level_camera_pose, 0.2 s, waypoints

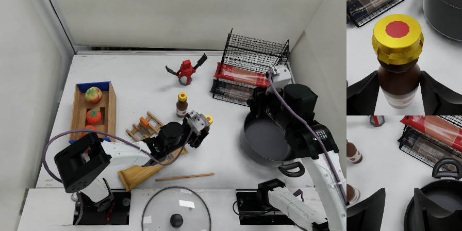R 271 646 425, -25 42 87, 96 0 28, 36. L 117 814 403, 78 22 58, 58 8 -81, 50. Camera 951, 1 87 49, 100 -1 0
R568661356475542587596500528036 L529704351578522558558508419050

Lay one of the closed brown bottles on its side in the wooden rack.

R568662356475542587596500528036 L523700351578532554549522416008
